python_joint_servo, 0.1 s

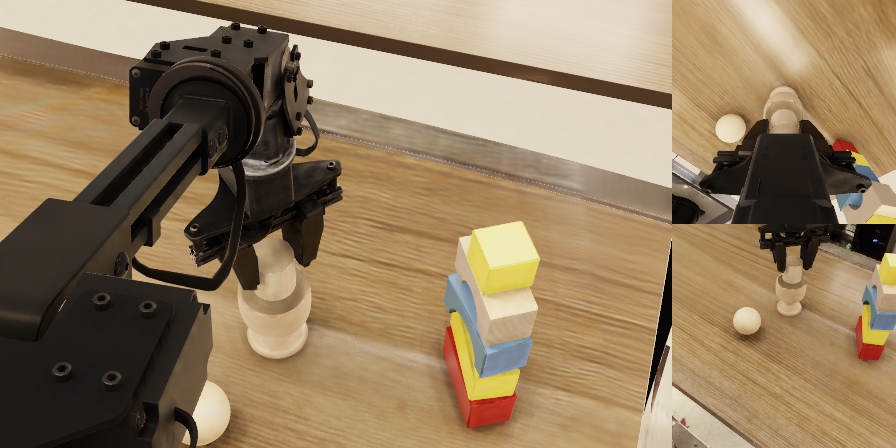R joints 7 11 12 2 66 -44, 331 40 95, 0 -1 -100, 76 -65 1, 29. Camera -3 -113 589, 59 19 -79, 31 -95 0
arm.servo_j([0.121, 0.199, 0.206, 0.030, 1.144, -0.769])
arm.gripper.move(0.029)

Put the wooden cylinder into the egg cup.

arm.servo_j([0.119, 0.223, 0.223, 0.040, 1.105, -0.766])
arm.gripper.move(0.022)
